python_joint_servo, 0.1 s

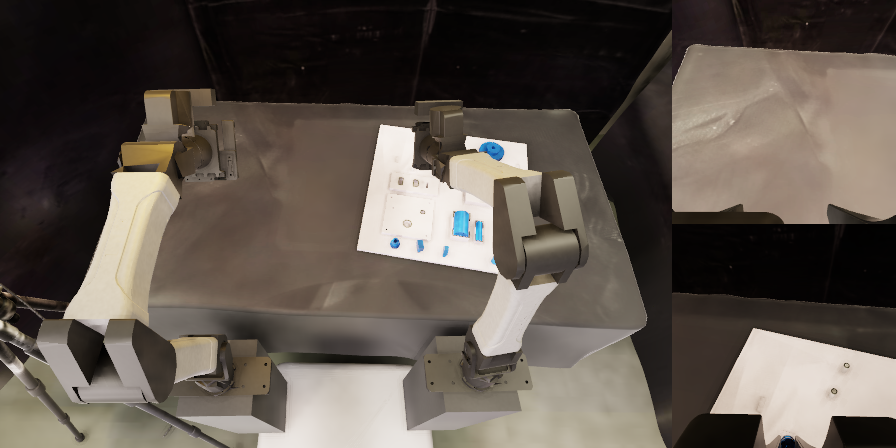R joints 8 103 63 4 1 5, 473 -181 69, 80 9 -59, 7 -100 -6, 10. L joints -1 73 72 -43 -1 -1, 333 248 212, 72 0 -69, 0 -100 0, 73. Camera -145 14 821, 51 0 -86, -1 -100 -1
right.servo_j([0.146, 1.805, 1.102, 0.073, 0.022, 0.087])
right.gripper.move(0.010)
left.servo_j([-0.011, 1.271, 1.258, -0.751, -0.012, -0.010])
left.gripper.move(0.073)

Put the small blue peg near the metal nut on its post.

right.servo_j([0.157, 1.843, 1.087, 0.130, 0.046, 0.100])
right.gripper.move(0.000)
